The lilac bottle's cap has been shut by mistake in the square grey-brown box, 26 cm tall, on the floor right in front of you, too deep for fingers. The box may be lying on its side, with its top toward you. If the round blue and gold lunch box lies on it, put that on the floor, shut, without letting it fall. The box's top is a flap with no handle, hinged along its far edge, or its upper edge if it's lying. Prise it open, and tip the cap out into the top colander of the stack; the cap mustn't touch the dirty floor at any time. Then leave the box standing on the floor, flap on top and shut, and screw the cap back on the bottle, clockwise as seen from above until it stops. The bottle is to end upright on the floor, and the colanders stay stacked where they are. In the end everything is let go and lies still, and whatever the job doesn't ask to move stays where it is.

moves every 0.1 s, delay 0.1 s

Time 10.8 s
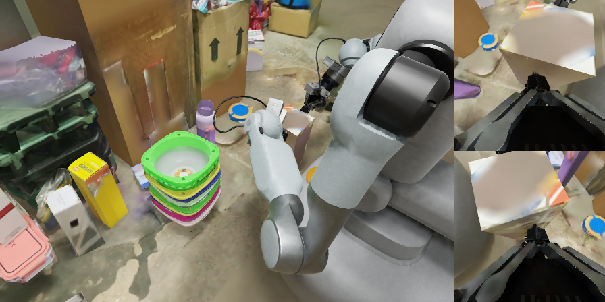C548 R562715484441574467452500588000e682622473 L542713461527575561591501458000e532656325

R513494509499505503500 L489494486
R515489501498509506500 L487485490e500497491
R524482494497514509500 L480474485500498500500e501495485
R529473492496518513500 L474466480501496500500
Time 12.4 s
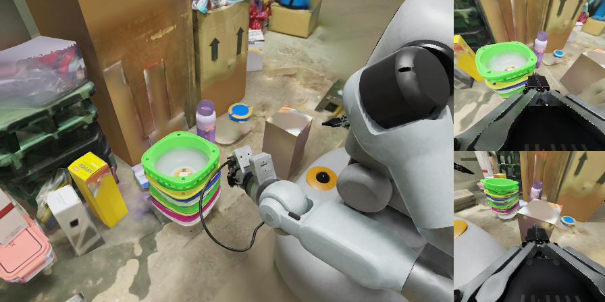C548 R577695459407534515516501599000e702608410 L494682401459549577588501547000e592625286

L463510437505483503500e508479489
L464510438505483504500
L471510449503486503500
L479509461502489501500e496492492
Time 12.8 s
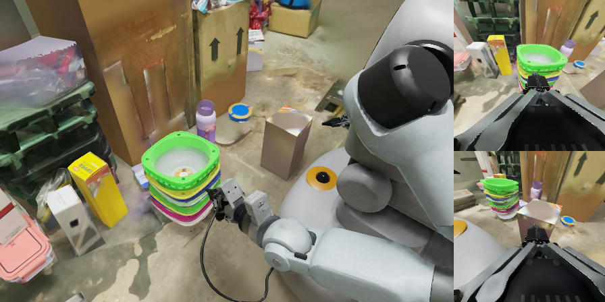C548 R577695459407534515516501599000e702608410 L480683379439539569575500566000e598619285

L489505479501495501500e491492488
L499506492
L501504498
L501503499
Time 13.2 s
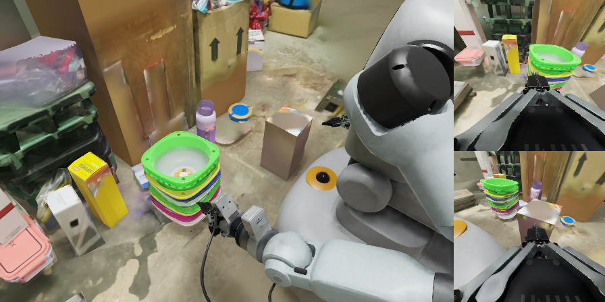C548 R577695459407534515516500599000e702608410 L476684372434537565570500571000e597617283

L501503499
L501503499
L500503498
L500503498
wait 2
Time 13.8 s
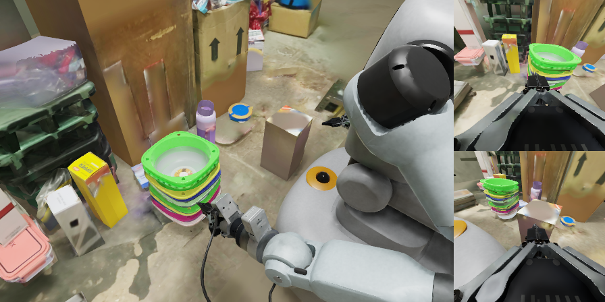C548 R577695459407534515516500599000e702609410 L476684372434537565570500571000e597617283

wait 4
R490510503
R481520506
R476524508
R477524507
R482516506
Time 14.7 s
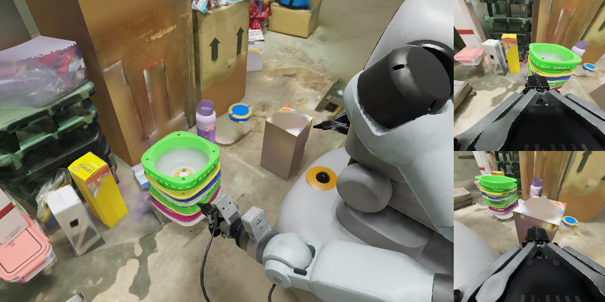C548 R570702461407534515516500599000e698617412 L476685371434537565570500571000e597617283

R487509506
R491502505
R493498504
R495493502
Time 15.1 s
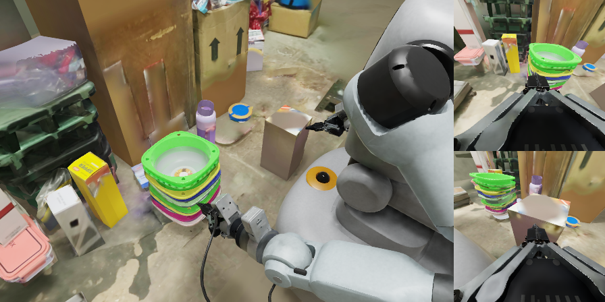C548 R565705464407534515516500599000e695622413 L476685371434537565570500571000e597617283

R497488501
R498484501
R499484502
R497482503
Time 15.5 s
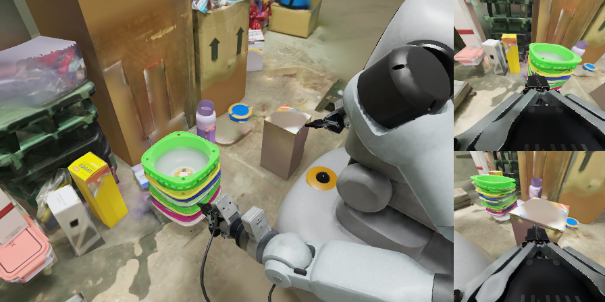C548 R564701464407534515516501599000e696620413 L476685371434537565570500571000e597617283

R496481503
R497482503
R499484501
R503496497
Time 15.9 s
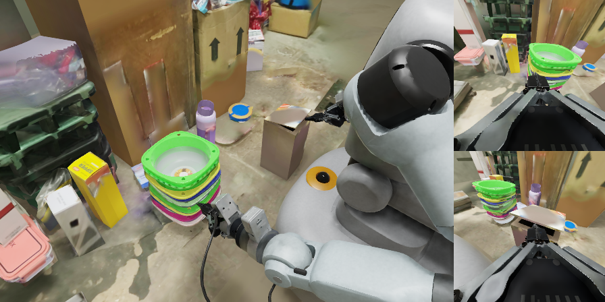C548 R563694464407534515516500599000e698618413 L476685371434537565570500571000e597617283

R507507495
R501513500
R493515507
R482498512
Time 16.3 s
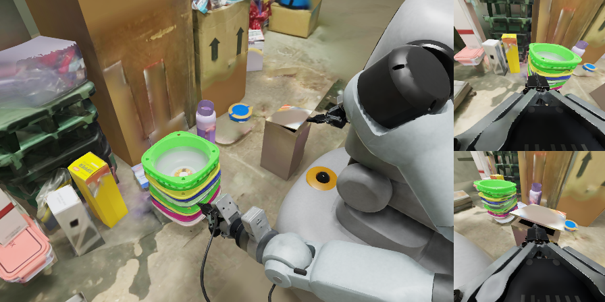C548 R564696464407534515516500599000e698618413 L476685371434537565570500571000e597617283

R478483511
R473466511
R471460512
R467462516501498500500
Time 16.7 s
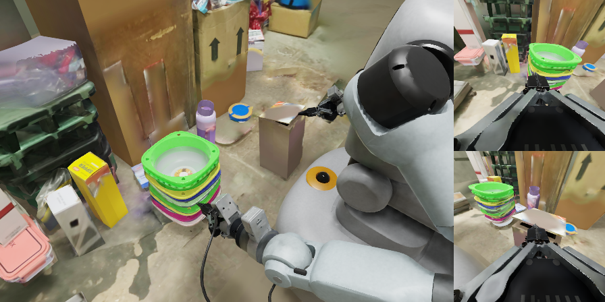C548 R556689468408535516517501599000e695622417 L476685371434537565570500571000e597617283

R465468519501497499500
R466476520501496498500
R471485518500495497500
R477491515500495497500
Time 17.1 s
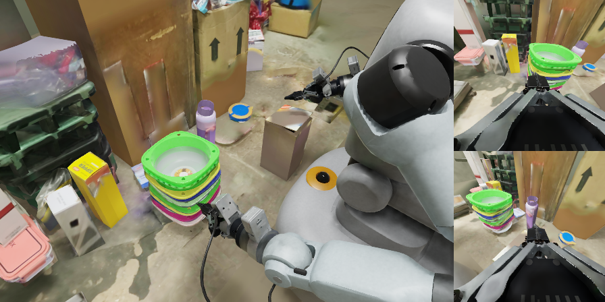C548 R543679476408538512513500599000e691629426 L476685371434537565570500571000e597617283

R484494510500497498500
R488499508500496496500
R490502507500495495500
R490500509500495497500
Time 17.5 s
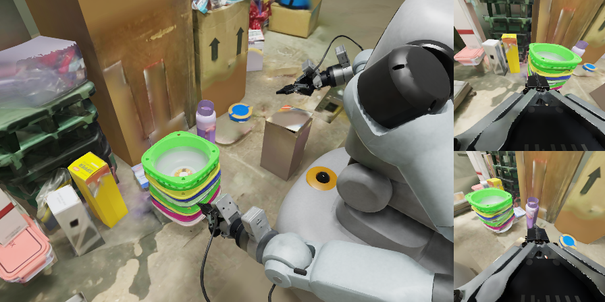C548 R537677480410542507507500600000e687634436 L476685371434537565570500571000e597617283

R492502506499496497500
R494503506500497497500
R494501505500497498500
R494502505500497497500
